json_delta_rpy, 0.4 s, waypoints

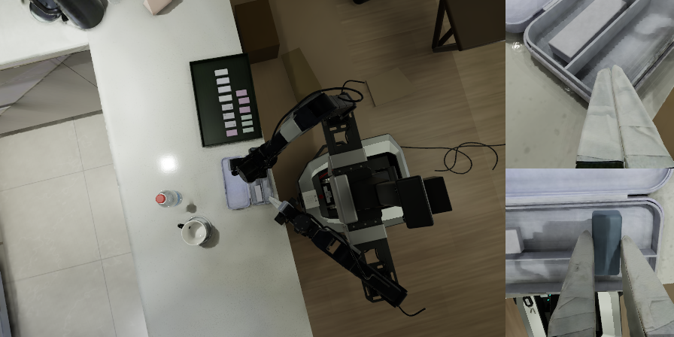R 367 -205 62, 26 -4 -96, -9 -100 2, 16. L 315 -57 21, 56 -72 -41, -79 -62 0, 0. Camera 389 -92 1234, -2 -9 -100, -97 23 0

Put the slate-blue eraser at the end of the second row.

{"right": {"position": {"x": -10.4, "y": -68.3, "z": 0.6}, "rotation": {"roll": 1.2, "pitch": 0.1, "yaw": -0.6}, "grip": 0.10}, "left": {"position": {"x": -3.2, "y": 2.8, "z": -7.7}, "rotation": {"roll": 1.2, "pitch": 1.1, "yaw": -0.5}}}
